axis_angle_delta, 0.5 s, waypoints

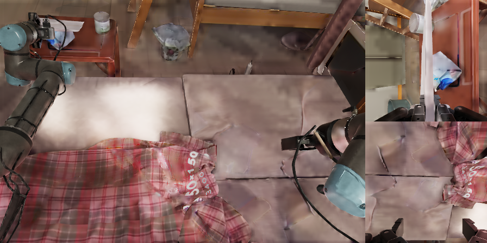R 376 -422 417, 47 1 -88, -3 100 0, 87. L 1065 371 248, 87 0 -49, -49 0 -87, 14. Camera -7 1 993, 62 -17 -77, -10 -99 13

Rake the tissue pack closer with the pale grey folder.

right gripper: 8.7
left position: -3.2 1.9 0.2; rotation: -0.16 -0.96 0.23 0.2; gripper: 0.0
